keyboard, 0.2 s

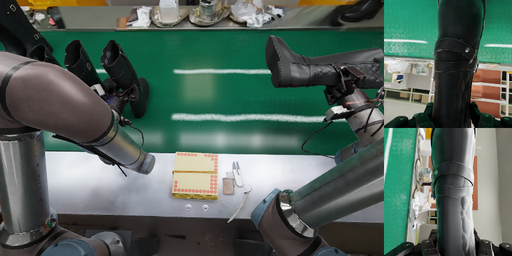R 455 476 471, -17 -2 99, -3 -100 -2, 49. L -275 593 542, 18 13 98, -98 9 16, 55. Camera 780, -2 88 48, 100 2 0

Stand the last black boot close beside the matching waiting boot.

R> x40 L> z20
